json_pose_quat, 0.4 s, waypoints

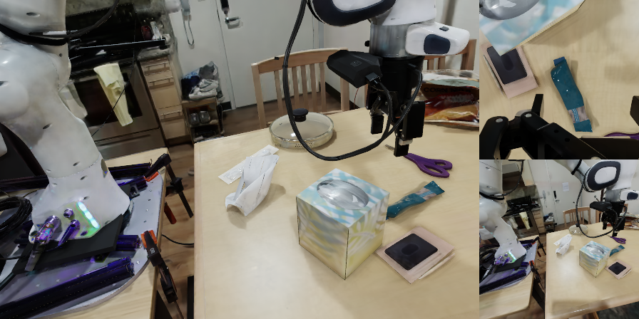R 626 -153 161, -2 -4 -100, 11 99 -4, 88. Camera 316 -590 478, 5 85 -53, 97 -17 -17
{"arm": {"position": [0.626, -0.153, 0.161], "rotation": [0.008, -0.056, -0.998, 0.021], "gripper": 0.088}}

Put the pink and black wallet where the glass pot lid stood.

{"arm": {"position": [0.629, -0.210, 0.131], "rotation": [0.005, 0.032, -0.999, 0.000]}}
